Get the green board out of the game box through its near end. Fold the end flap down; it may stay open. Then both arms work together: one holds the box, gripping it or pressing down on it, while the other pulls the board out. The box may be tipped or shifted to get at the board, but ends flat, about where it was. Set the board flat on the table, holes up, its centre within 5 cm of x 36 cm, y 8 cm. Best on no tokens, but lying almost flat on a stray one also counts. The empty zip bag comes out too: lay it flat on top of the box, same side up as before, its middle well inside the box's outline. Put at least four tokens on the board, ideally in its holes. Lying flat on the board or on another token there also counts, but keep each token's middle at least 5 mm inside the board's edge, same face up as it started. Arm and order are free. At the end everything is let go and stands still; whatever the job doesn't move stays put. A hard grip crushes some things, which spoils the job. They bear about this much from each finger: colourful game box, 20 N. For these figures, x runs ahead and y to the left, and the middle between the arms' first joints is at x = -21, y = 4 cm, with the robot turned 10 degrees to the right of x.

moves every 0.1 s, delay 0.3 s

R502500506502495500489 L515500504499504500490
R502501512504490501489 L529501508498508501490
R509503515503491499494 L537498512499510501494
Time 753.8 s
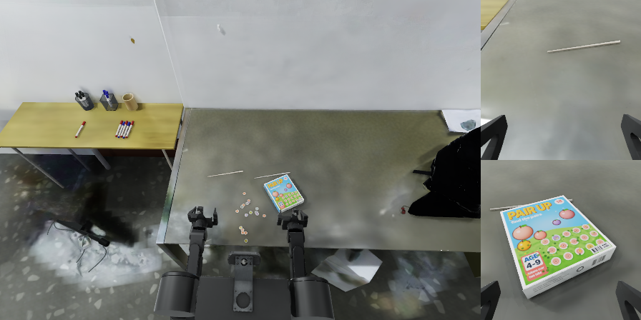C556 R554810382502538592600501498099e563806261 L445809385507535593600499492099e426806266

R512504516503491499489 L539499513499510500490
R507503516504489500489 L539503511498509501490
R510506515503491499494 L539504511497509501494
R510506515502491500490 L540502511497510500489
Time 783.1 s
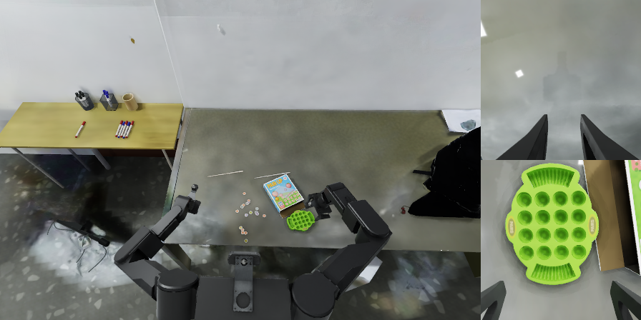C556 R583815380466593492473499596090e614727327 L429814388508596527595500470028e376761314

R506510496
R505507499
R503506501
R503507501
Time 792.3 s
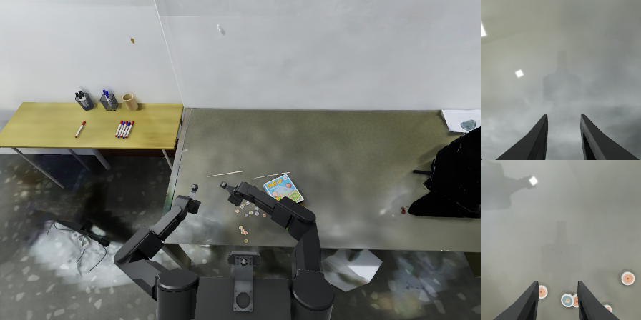C556 R483816400471594516549500587034e561756350 L429814388508596527595500470028e376761314

R538494494500492501507e535498488
R539495495501494501500
R541497495501495501507
R541496493500494501506
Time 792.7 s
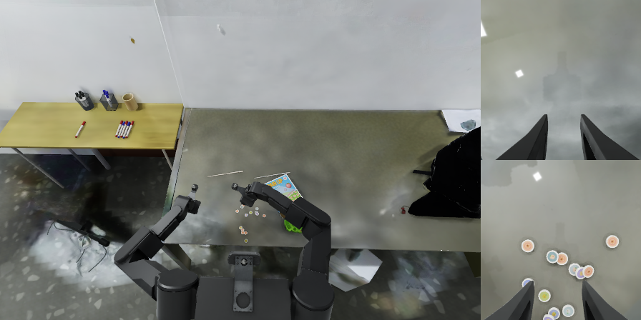C556 R497814397469594513538500593042e575754347 L429814388508596527595500470028e376761314

R540496494500494500500
R540495494501494501507
R540494494501493501507
R541495494501493500500
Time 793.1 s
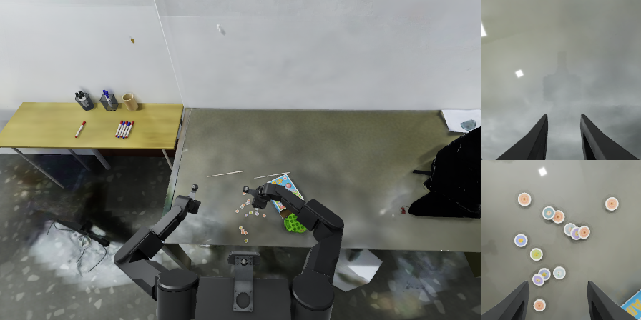C556 R511814394468594510529500596050e586752342 L429814388508596527595500470028e376761314

R541496495501494499507
R543494497502494499506
R543493499502494499500
R544493499502495499507e522491485
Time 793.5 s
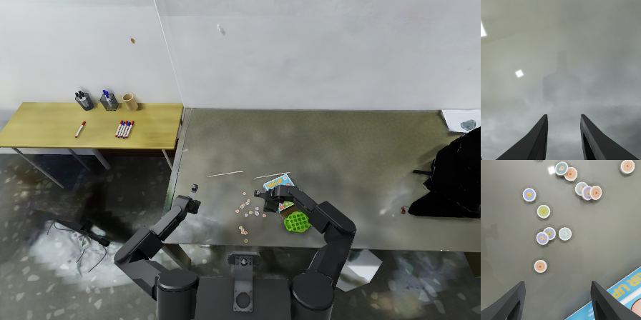C556 R524814389465594505518502598057e596749337 L429814388508596527595500470028e376761314

R543494499502495499507e521493485
R543494500501497500500
R546499497500497499507
R546499497500496499506
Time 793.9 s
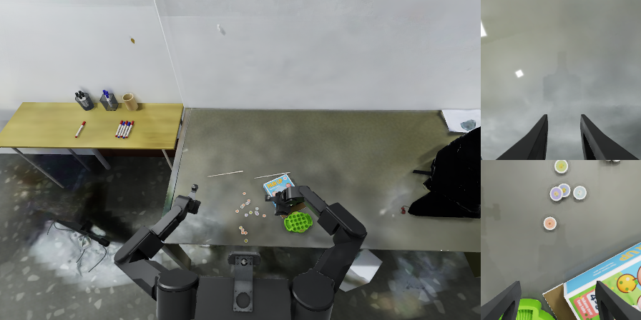C556 R538813385465594502504500600065e603746333 L429814388508596527595500470028e376761314

R545497498501496500500
R545496499501496500507
R545495497501497500507
R544497497501497499500
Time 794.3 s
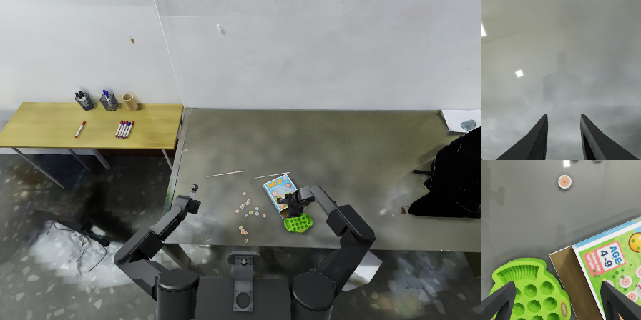C556 R550813382465594498495500600072e608743329 L429814388508596527595500470028e376761314

R543498494500496500507
R540498495500495501507e512483492
R536498495500496501505e512476495
R532496496501496497500
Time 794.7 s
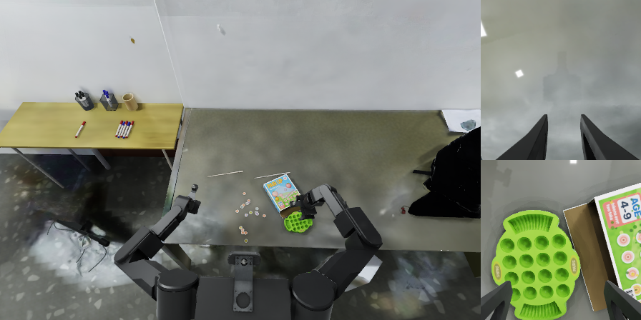C556 R567814379466594495483499599080e613741324 L429814388508596527595500470028e376761314

R518499501
R508506500
R507510498e500493503
R507508499e499492504
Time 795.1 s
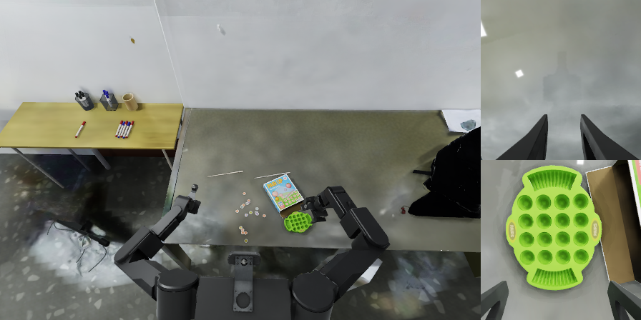C556 R578816377465594492478500598085e616737322 L429814388508596527595500470028e376761314

R508502499
R507498505
R505499505
R505501503
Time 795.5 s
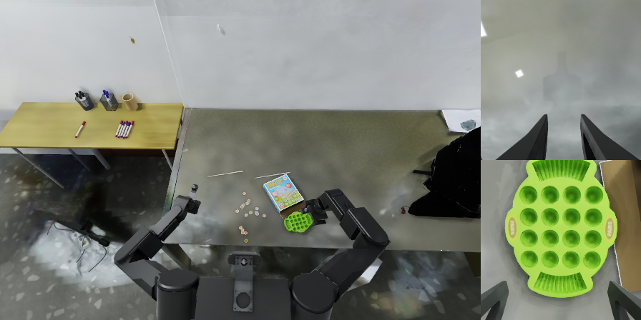C556 R579821375466594491476500597085e615736323 L429814388508596527595500470028e376761314

R505503502
R505504502e498495503
R504504502e498495504
R504500501
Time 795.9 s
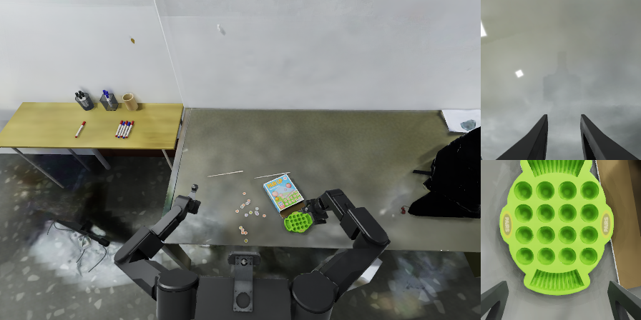C556 R579821376466594493477499597085e615736323 L429814388508596527595500470028e376761314

R501495506
R500494506
R500494506
R500494505
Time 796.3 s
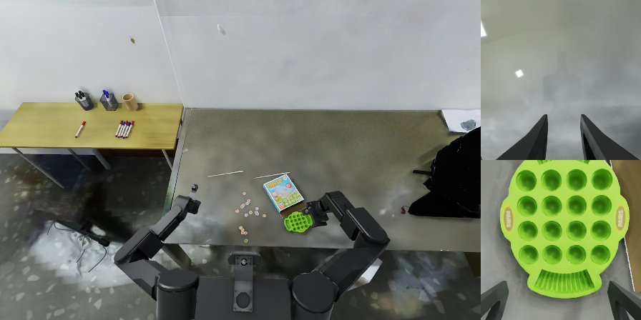C556 R581825375466594492477500597085e615735324 L429814388508596527595500470028e376761314

R500494506
R500496504
R500498502
hold
hold
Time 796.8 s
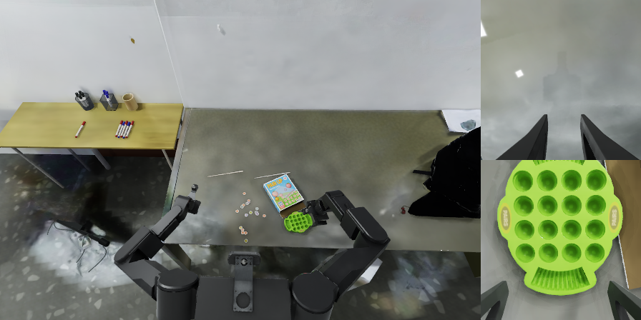C556 R581824376466594493477500597085e615735324 L429814388508596527595500470028e376761314

R499504501
R498508501501500501500
R499509499
R499509497
R500512496
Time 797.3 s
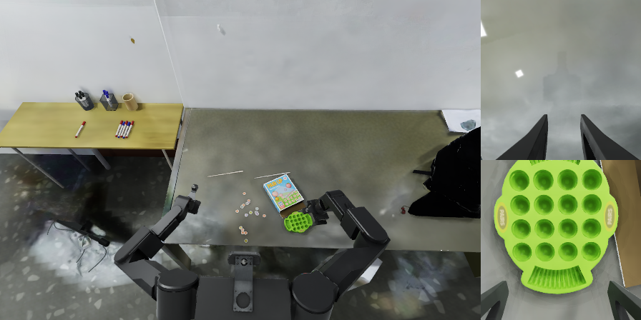C556 R581823377466594494478498598085e615735324 L429814388508596527595500470028e376761314

R500513495
R500514494
R501514494
R501514494
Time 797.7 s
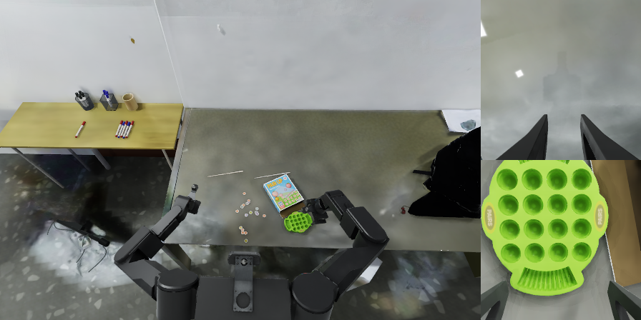C556 R580825378465593496478496597085e614735325 L429814388508596527595500470028e376761314

R500511493
R500510493
R500510493499499499480
R500510493499499499480
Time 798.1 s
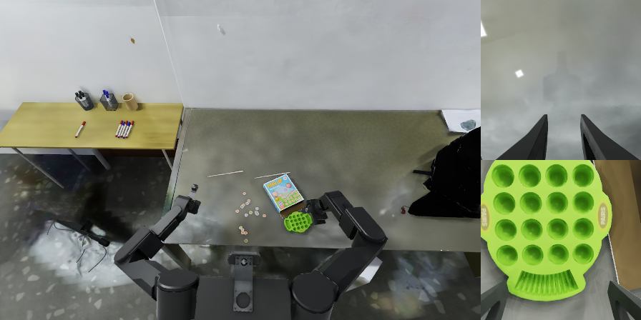C556 R580826379464593496478496598085e613736325 L429814388508596527595500470028e376761314

R500510493499499499489
R500510492
R500510492
R500510492498499498500
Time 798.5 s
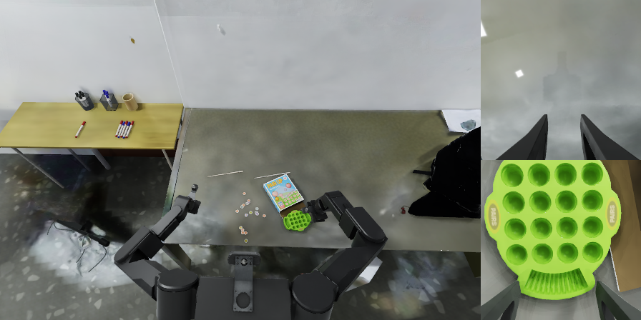C556 R580826379464593496478495598065e613736325 L429814388508596527595500470028e376761314

R500510491498498498464
R500510492498499499464
R500510493499499499477
R500508491e499504500
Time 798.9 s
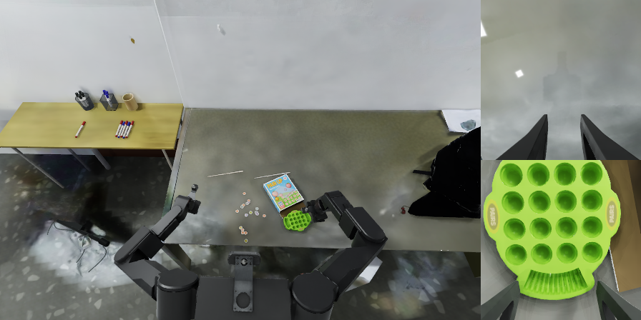C556 R580826379464593496478496598060e613736326 L429814388508596527595500470028e376761314

R500506490
R501507490
R501507490
R501507490
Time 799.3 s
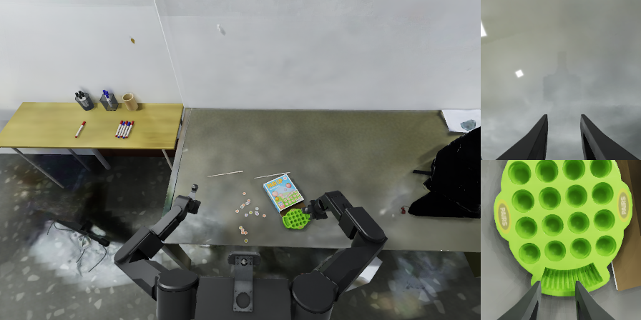C556 R581826379465594497478495597029e613736326 L429814388508596527595500470028e376761314

R501507490
R501507490
R501507490
R501507490
R501507490
R501506491
R501506491
R502507491
R501506491
R501506490
R501507491
R501507491
R501506491
R501503492
R501499494
R501495496
R500492499
R497490504499497500535
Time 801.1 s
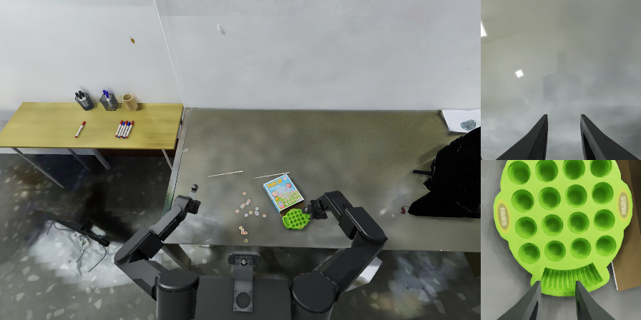C556 R581826379465594497478495597029e613736326 L429814388508596527595500470028e376761314

R494491507500494500535
R492490513501493500540
R488489514501493500540
R494492511501496499529
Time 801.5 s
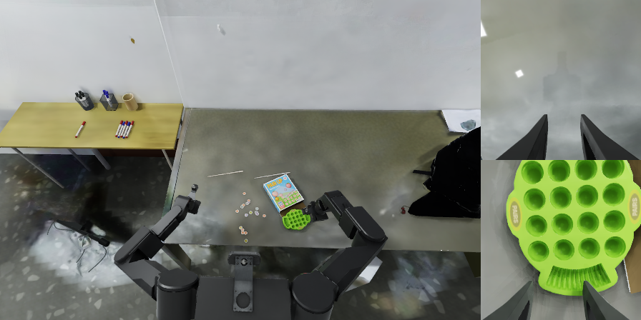C556 R581826377466594492476500597051e613735326 L429814388508596527595500470028e376761314

R499494508501499500512
R503500505
R502503505
R500505504
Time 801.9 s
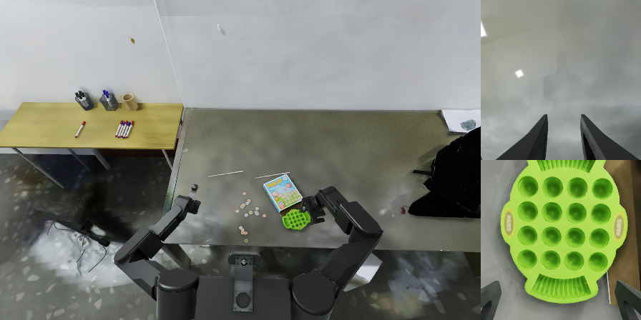C556 R577824379467594489468500595098e610734330 L429814388508596527595500470028e376761314

R499505504
R500506502
R500507502
R500507503
